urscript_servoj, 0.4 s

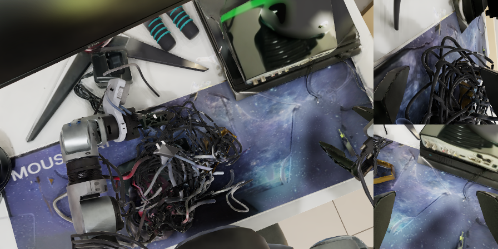R joints 10 -38 -67 -49 16 73 84, 176 -272 178, 73 35 -59, 42 -91 -3, 82. L joints -67 21 -10 50 -20 72 -64, 324 20 47, 4 -88 -48, -35 -46 81, 74. Camera 158 17 843, 16 -5 -99, -32 -95 0
servoj([0.1827, -0.6655, -1.1703, -0.8530, 0.2749, 1.2760, 1.4594]) # right
rq_move(0) # right
servoj([-1.1759, 0.3658, -0.1775, 0.8745, -0.3456, 1.2591, -1.1097]) # left
rq_move(24) # left

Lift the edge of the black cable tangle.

servoj([-1.1797, 0.3578, -0.1906, 0.9299, -0.3328, 1.2107, -1.1244]) # left
rq_move(25) # left
